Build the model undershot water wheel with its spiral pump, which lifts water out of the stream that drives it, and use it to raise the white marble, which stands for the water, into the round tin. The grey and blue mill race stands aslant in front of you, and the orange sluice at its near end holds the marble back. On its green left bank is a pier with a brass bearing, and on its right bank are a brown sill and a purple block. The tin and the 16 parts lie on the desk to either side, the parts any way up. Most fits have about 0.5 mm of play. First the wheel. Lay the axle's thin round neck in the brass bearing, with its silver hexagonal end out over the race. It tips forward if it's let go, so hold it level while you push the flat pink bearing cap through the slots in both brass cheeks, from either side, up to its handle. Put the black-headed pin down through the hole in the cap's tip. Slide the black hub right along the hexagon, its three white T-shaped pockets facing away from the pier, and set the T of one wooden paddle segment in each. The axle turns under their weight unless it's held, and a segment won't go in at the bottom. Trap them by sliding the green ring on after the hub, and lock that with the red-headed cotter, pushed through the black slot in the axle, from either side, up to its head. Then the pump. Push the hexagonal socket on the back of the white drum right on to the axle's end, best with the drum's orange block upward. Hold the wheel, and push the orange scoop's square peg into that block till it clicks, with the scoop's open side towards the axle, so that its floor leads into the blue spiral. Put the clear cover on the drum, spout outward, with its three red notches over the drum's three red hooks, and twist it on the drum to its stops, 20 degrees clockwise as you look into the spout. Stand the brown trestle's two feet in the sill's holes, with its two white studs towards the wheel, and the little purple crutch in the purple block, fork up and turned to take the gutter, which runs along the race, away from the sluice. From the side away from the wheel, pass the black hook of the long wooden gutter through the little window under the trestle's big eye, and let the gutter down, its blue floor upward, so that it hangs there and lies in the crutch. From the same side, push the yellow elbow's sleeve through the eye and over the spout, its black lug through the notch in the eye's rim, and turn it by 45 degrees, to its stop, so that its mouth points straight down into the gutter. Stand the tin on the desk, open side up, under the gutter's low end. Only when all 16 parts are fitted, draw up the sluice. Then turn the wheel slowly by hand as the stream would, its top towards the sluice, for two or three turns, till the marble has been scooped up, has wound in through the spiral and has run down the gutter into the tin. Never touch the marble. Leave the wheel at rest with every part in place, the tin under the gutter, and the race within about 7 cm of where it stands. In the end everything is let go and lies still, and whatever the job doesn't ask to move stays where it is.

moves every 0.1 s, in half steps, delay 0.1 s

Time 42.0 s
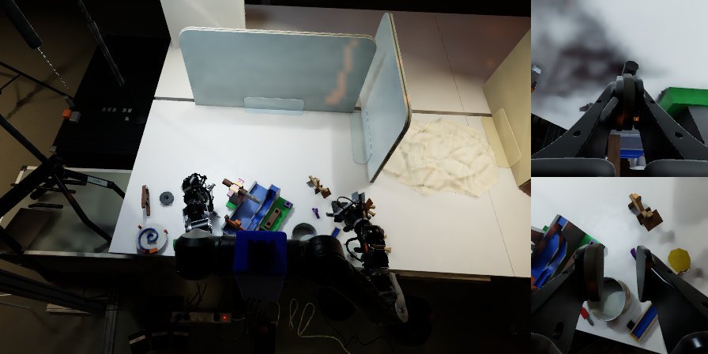C561 R568760366474557578594533507028e586732274 L448812384522597491546498589000e450748337

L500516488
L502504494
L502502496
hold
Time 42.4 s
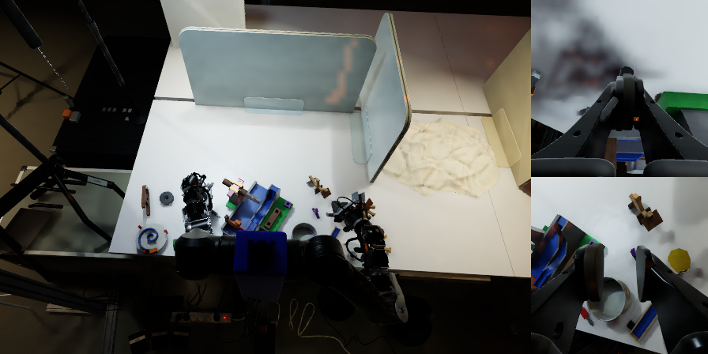C561 R568760366474557578594533507028e586732274 L447814382522597490544500590000e450747338

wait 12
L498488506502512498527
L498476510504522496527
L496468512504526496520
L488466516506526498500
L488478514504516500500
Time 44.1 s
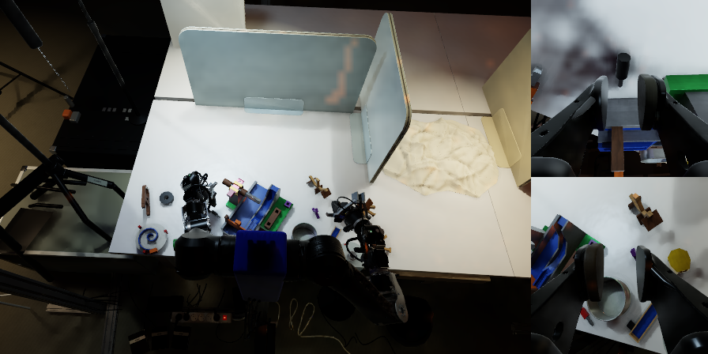C561 R568760366474557578594533507028e586732274 L450810383525596487558496581027e449747338

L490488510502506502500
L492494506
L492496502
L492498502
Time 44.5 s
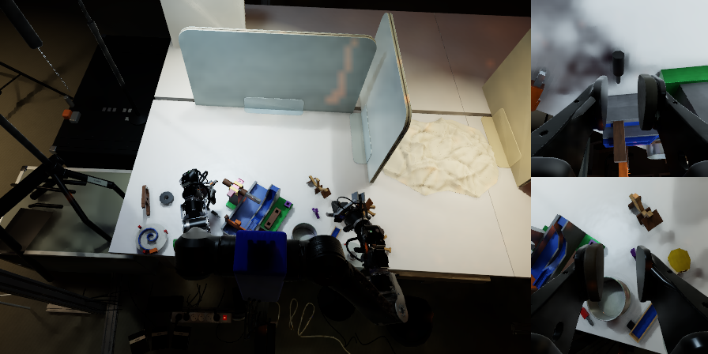C561 R568760366474557578594533507028e586732274 L449809384525596487560495580027e448746339

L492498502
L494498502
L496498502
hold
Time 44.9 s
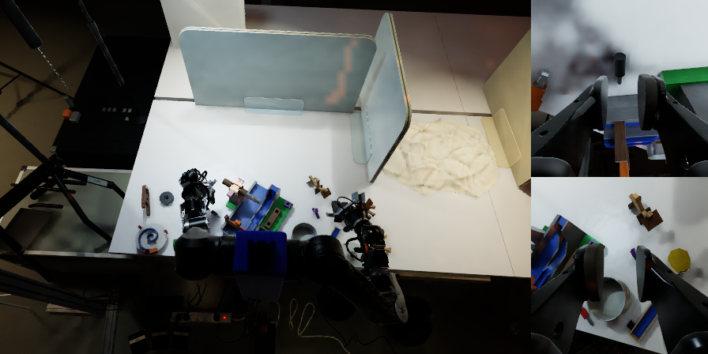C561 R568760366474557578594533507028e586732274 L448808384524596487561495579027e448746339

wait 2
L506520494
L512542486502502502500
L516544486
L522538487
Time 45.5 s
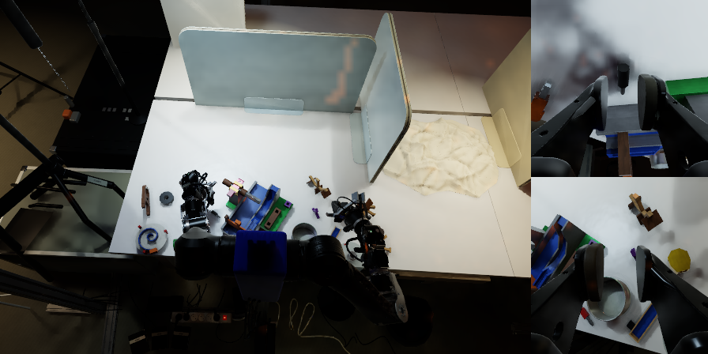C561 R568760366474557578594533507028e586732274 L447812383521597489562496579027e449746339

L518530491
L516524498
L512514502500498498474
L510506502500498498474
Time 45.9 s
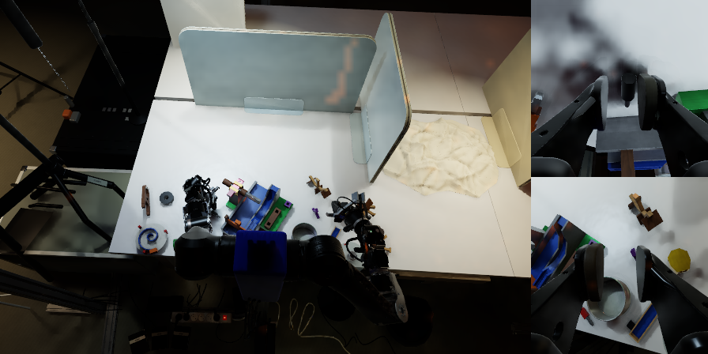C561 R568760366474557578594533507028e586732274 L449818381521597487562497579015e450746340

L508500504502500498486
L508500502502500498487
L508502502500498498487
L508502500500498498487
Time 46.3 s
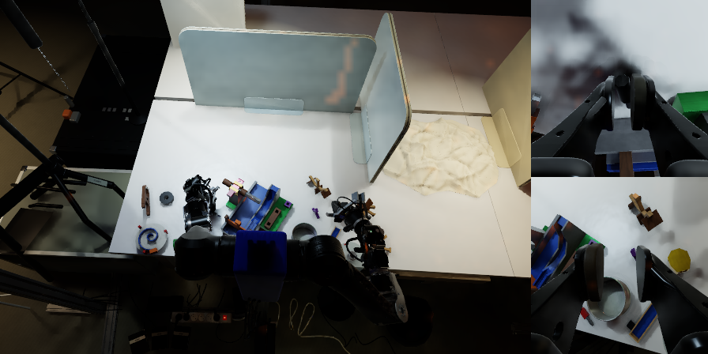C561 R568760366474557578594533507028e586732274 L449818382521597488561496579014e450745340

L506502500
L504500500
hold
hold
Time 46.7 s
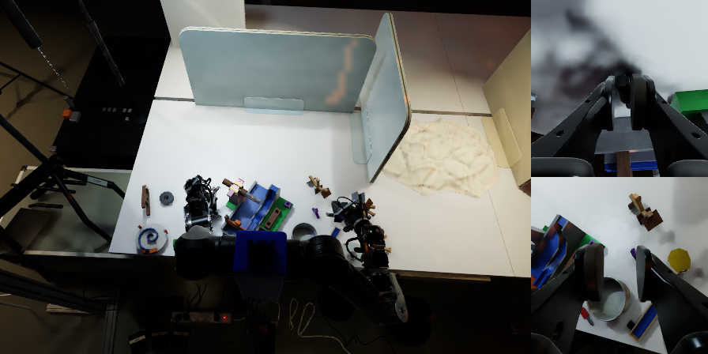C561 R568760366474557578594533507028e586732274 L450818382522597488561496579014e450746340

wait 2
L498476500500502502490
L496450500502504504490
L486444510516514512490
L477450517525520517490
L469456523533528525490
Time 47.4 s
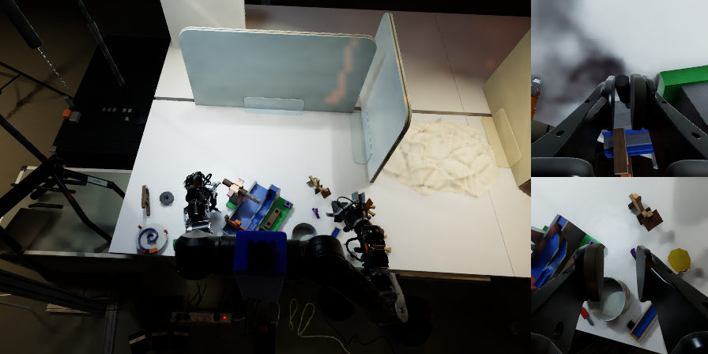C561 R568760366474557578594533507028e586732274 L450809384519598494565492575014e450749335

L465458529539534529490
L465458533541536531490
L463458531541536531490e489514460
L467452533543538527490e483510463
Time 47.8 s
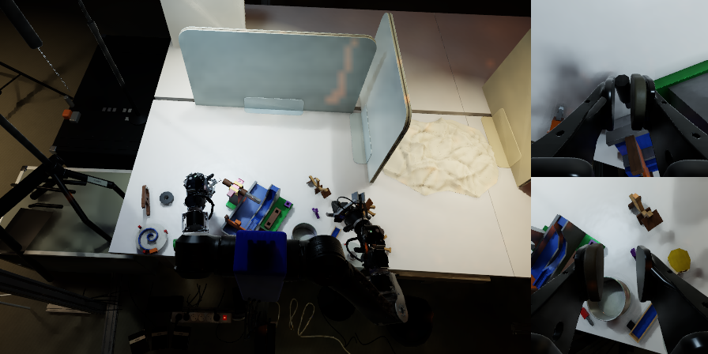C561 R568760366474557578594533507028e586732274 L444800391503598519582487556014e448752328

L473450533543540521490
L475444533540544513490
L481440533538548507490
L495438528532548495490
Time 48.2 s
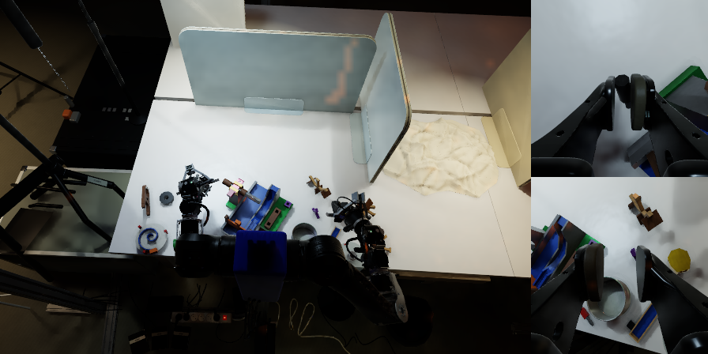C561 R568760366474557578594533507028e586732274 L441790399503588547596484524014e443753322

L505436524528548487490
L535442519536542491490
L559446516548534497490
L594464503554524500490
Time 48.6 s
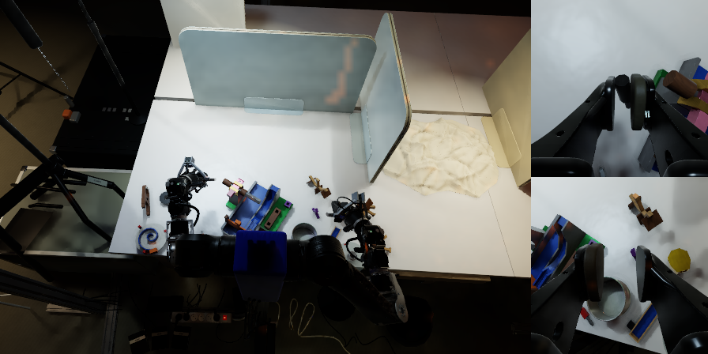C561 R568760366474557578594533507028e586732274 L446777404525573564597477489014e438752320

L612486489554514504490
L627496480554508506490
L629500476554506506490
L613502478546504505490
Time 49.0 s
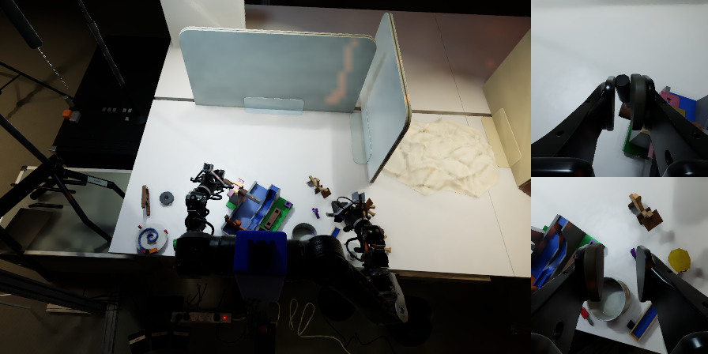C561 R568760366474557578594533507028e586732274 L467770405527538589596494473013e448757308

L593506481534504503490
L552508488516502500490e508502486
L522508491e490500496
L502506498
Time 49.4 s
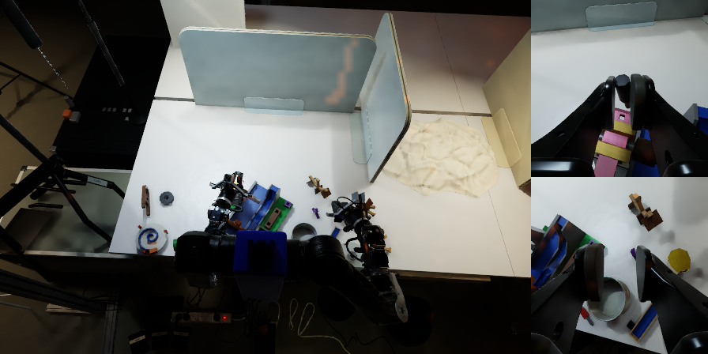C561 R568760366474557578594533507028e586732274 L479770403528524593596498472013e455758303

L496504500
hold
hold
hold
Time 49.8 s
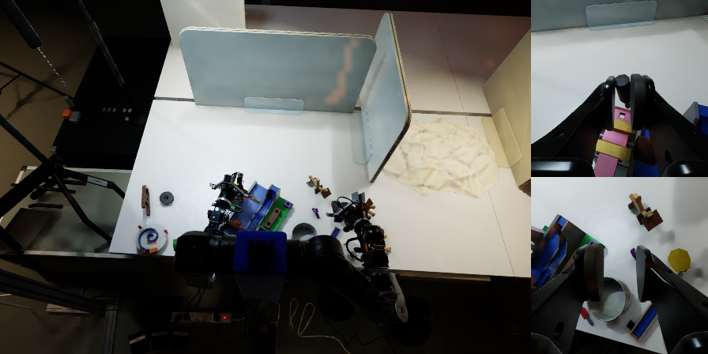C561 R568760366474557578594533507028e586732274 L479771403528524593596499472013e454758303

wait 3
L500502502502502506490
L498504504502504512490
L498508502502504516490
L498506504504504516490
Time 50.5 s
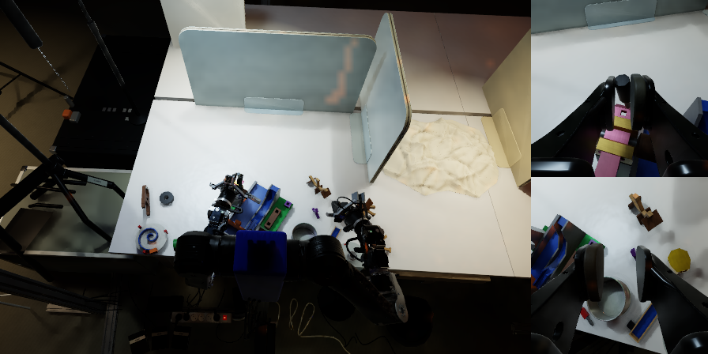C561 R568760366474557578594533507028e586732274 L479772403528525593595505470013e452758303

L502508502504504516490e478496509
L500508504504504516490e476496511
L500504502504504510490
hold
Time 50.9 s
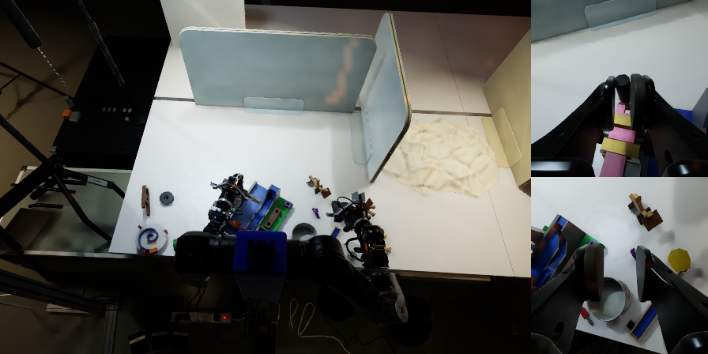C561 R568760366474557578594533507028e586732274 L479774403528525593594514468013e450758304

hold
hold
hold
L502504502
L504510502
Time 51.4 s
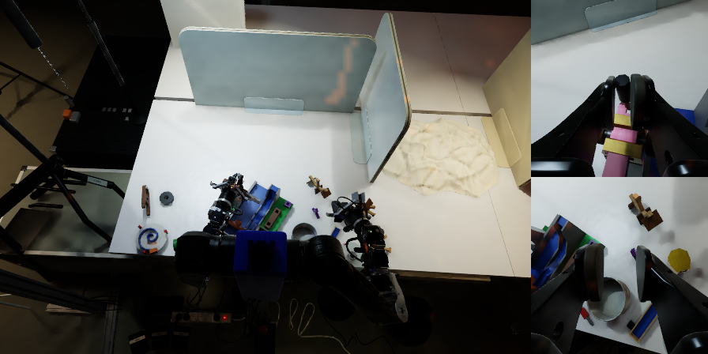C561 R568760366474557578594533507028e586732274 L479774403528524593594514468013e449758305

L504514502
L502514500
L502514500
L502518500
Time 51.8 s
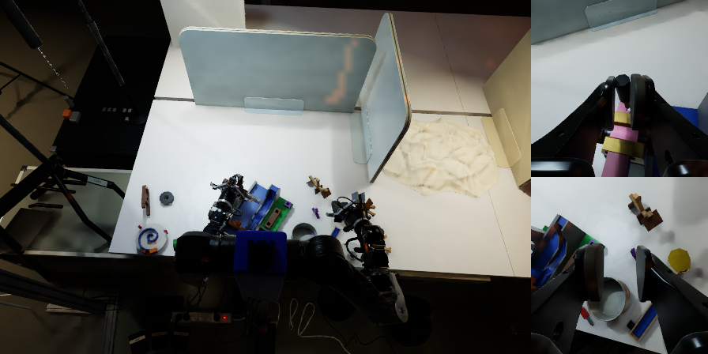C561 R568760366474557578594533507028e586732274 L479776404528523593594515468013e449758305

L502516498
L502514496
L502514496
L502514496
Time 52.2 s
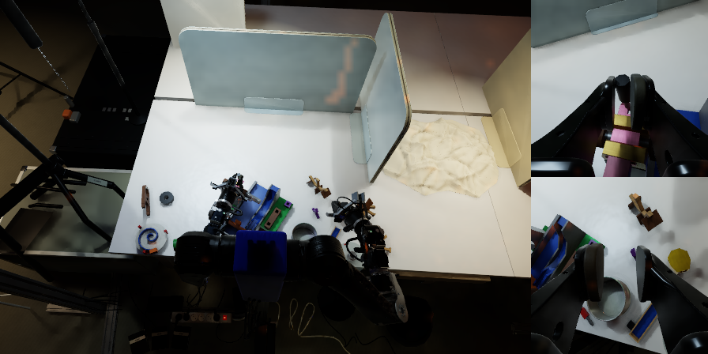C561 R568760366474557578594533507028e586732274 L479776404528522594594515468013e450758305

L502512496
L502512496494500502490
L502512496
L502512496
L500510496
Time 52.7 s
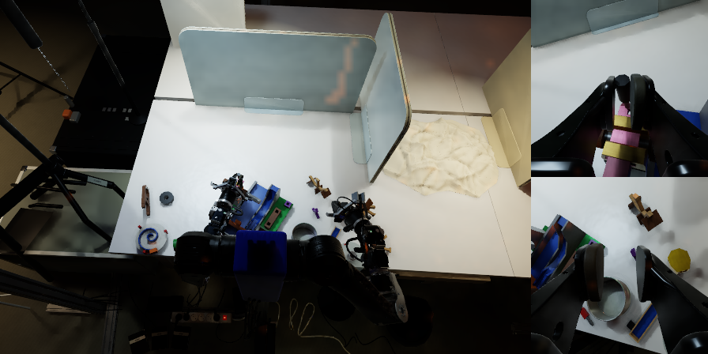C561 R568760366474557578594533507028e586732274 L479776404528522594594515469013e450758306

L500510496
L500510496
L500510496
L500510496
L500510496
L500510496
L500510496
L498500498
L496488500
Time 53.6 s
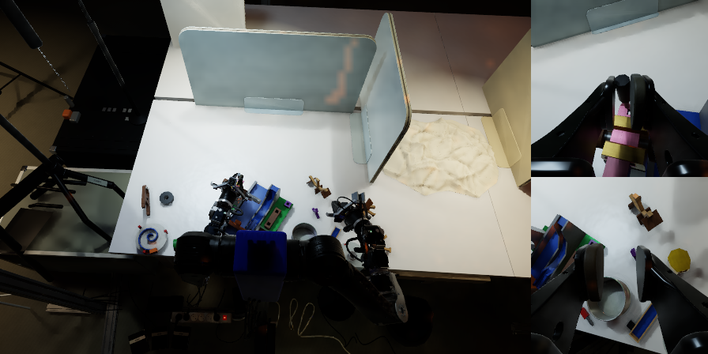C561 R568760366474557578594533507028e586732274 L479776404528523593594515469013e450758306

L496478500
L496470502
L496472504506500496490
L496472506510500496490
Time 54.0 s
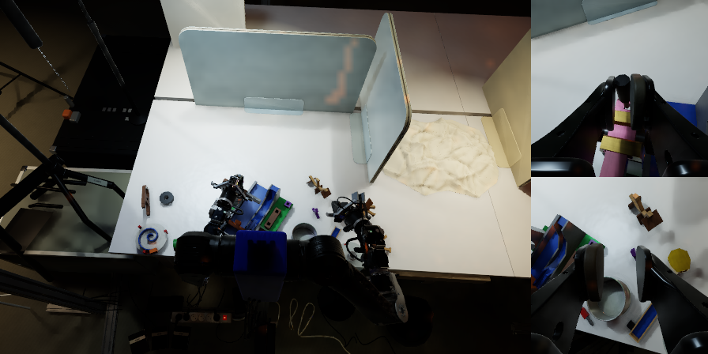C561 R568760366474557578594533507028e586732274 L480776403528529592593515467013e450758305

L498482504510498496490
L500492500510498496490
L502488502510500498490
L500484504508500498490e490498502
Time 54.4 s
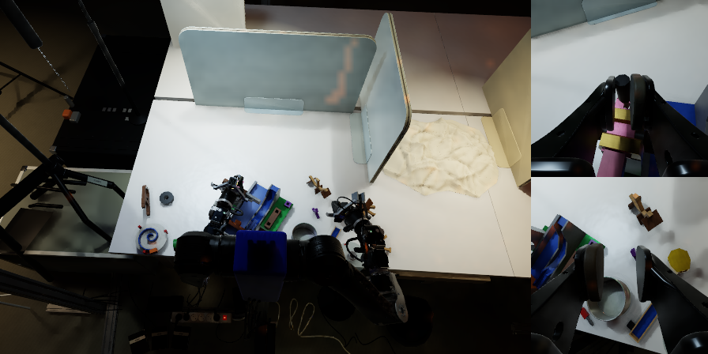C561 R568760366474557578594533507028e586732274 L479777403528528592593514467013e450758305

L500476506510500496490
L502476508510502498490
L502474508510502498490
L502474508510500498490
